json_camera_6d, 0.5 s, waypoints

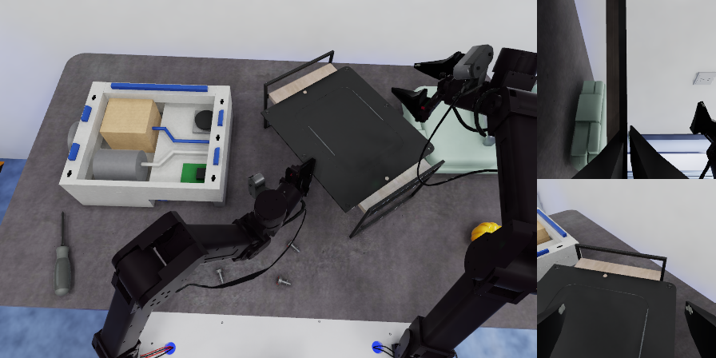R 287 -204 726, -72 -40 57, 66 -66 36, 88. L 100 -36 816, 57 -73 39, 2 -46 -89, 3. Camera 861, 1 -45 -89
{"right": {"position": [0.287, -0.204, 0.726], "rotation": [-0.231, -0.636, -0.736, 0.659, -0.659, 0.363], "gripper": 0.088}, "left": {"position": [0.100, -0.036, 0.816], "rotation": [-0.823, -0.510, 0.248, 0.017, -0.460, -0.888], "gripper": 0.003}}

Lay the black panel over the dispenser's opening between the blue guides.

{"right": {"position": [0.291, -0.203, 0.730], "rotation": [-0.228, -0.655, -0.720, 0.672, -0.641, 0.371], "gripper": 0.088}, "left": {"position": [0.093, -0.059, 0.758], "rotation": [-0.822, -0.506, 0.262, -0.008, -0.450, -0.893], "gripper": 0.000}}
